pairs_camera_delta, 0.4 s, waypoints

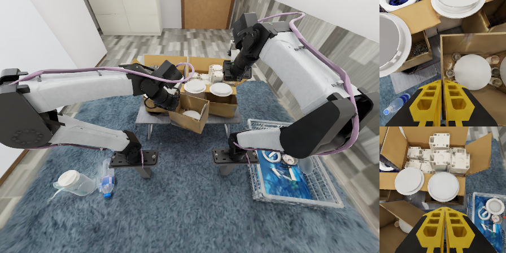R 173 -204 546, -2 4 100, 100 1 2, 0. L -79 -96 583, 19 9 98, 92 33 -21, 3. Camera 799, 2 -61 -79

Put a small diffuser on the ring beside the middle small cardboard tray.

R: position x=+0 y=+0 z=+0 | L: position x=-9 y=+17 z=+15 rotation rx=-2.9 ry=-2.9 rz=+1.5 grip=-3
